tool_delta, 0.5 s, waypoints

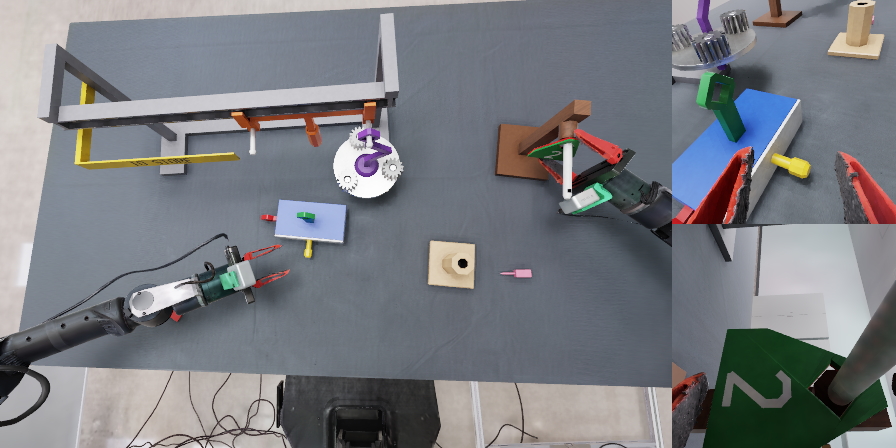R 376 573 221, -76 3 65, 0 -100 5, 97. L -156 615 20, 87 35 35, 32 14 -94, 44. Camera 717, -7 99 15, 100 7 0

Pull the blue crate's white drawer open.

R500500500500500500501 L469454540471505499501
